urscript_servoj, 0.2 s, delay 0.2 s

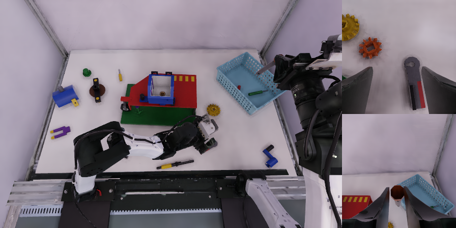R joints -1 45 76 -26 -1 0, 257 -310 474, 100 0 9, 0 -100 -1, 20. L joints -67 116 58 36 -2 0, 208 -182 71, 39 -85 -36, -91 -41 -2, 68. Camera -89 -10 837, 47 -2 -88, -2 -100 1
servoj([-0.0172, 0.7859, 1.3198, -0.4501, -0.0159, 0.0054]) # right
rq_move(195) # right
servoj([-1.1731, 2.0258, 1.0133, 0.6331, -0.0334, -0.0034]) # left
rq_move(50) # left

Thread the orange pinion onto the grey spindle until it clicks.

servoj([-0.0357, 0.7812, 1.3166, -0.4611, -0.0395, -0.0074]) # right
rq_move(255) # right
servoj([-1.1088, 2.1233, 1.0284, 0.7999, -0.0424, -0.0189]) # left
rq_move(48) # left
